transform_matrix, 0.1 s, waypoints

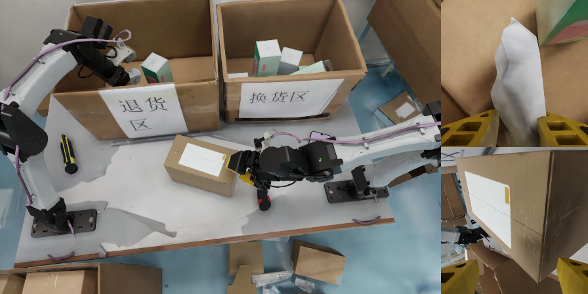R 52 -80 168, 29 74 -60, -24 -55 -80, 61. L 421 261 174, 31 -17 -94, -68 -73 -10, 25. Camera -205 -24 865, 44 -3 -90, -11 -99 -2
right matrix: 0.926 -0.241 0.291 0.052 -0.377 -0.554 0.742 -0.080 -0.018 -0.797 -0.604 0.168; gripper: 0.061
left matrix: 0.668 -0.676 0.312 0.421 -0.663 -0.731 -0.165 0.261 0.340 -0.096 -0.936 0.174; gripper: 0.025

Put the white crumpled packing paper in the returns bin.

right matrix: 0.920 -0.247 0.304 0.057 -0.391 -0.581 0.714 -0.089 0.000 -0.776 -0.631 0.162; gripper: 0.060
left matrix: 0.691 -0.667 0.278 0.417 -0.658 -0.740 -0.140 0.271 0.299 -0.086 -0.950 0.154; gripper: 0.023
